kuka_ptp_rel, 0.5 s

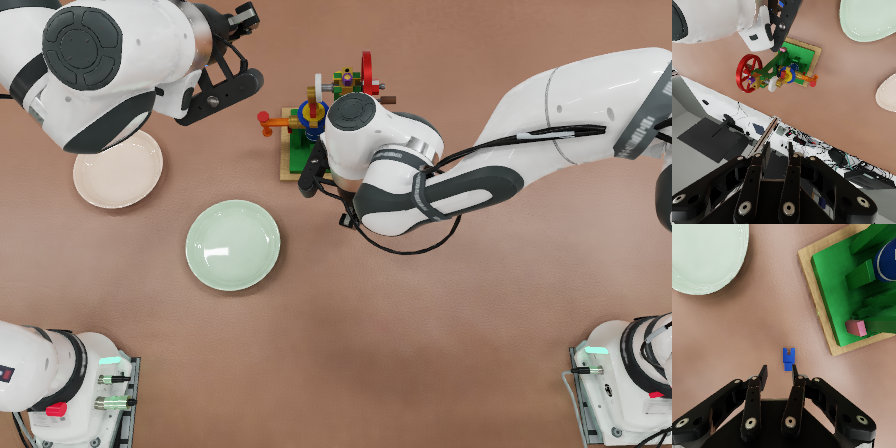R joints 36 28 23 -115 -13 136 -1, 294 -24 65, -7 -5 -100, 93 -37 -4, 44. L joints -17 -25 -25 -137 18 153 105, 449 163 430, 65 -18 -73, -18 91 -39, 31. Camera -66 13 1039, 33 1 -94, -2 -100 -2

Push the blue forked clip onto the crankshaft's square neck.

R: PTP_REL {A1 0.00, A2 0.03, A3 0.08, A4 0.01, A5 -0.69, A6 -0.12, A7 0.41}
R: GRIP(43.4)
L: GRIP(31.6)
